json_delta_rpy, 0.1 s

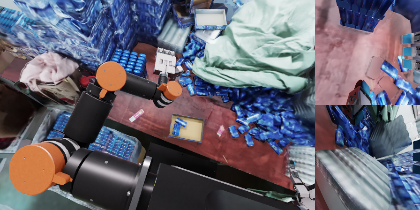R 279 -477 146, 79 1 -61, -32 86 -40, 142, tips -101 -34 149, -164 -200 127, -134 -219 125, -105 -237 123. L 578 253 68, -9 15 -98, 76 64 3, 103, tips -103 48 144, -134 169 142, -105 186 141, -72 195 139. Camera 85 158 939, 31 10 -95, 30 -95 0

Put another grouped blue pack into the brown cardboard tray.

{"left": {"position": {"x": 3.8, "y": 0.8, "z": -4.5}, "grip": 0.73, "index": {"index_x": -0.6, "index_y": 0.9, "index_z": -0.2}, "middle": {"middle_x": -0.6, "middle_y": 0.9, "middle_z": -0.2}, "ring": {"ring_x": -0.6, "ring_y": 1.0, "ring_z": -0.1}}}
